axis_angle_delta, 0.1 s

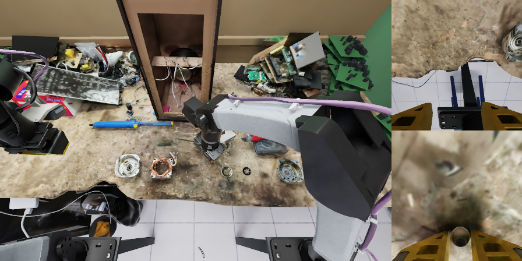R 291 -53 14, -1 -1 -100, -77 -64 1, 14. L 228 356 181, -1 0 -100, 0 -100 0, 37. Camera 52 -8 556, 53 0 -85, 0 -100 0

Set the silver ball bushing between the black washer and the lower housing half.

right position: -0.7 -1.8 4.5; rotation: -0.05 0.07 -1.00 5.3; gripper: 0.0
left gripper: 3.7
